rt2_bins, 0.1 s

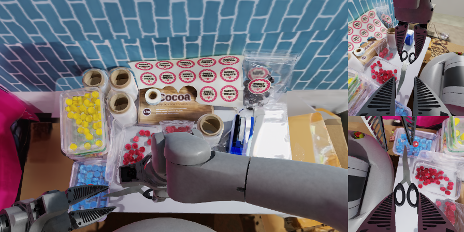R 421 13 153, -4 21 -98, 99 16 0, 58. L 382 134 188, 28 -63 -72, -91 -41 1, 46. Base. Camera 314 -74 954, 36 4 -93, 0 -100 -4

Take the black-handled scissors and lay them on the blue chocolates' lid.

0 127 130 129 128 129 130 146 128 126 128 129 128 123 155 128 128 128
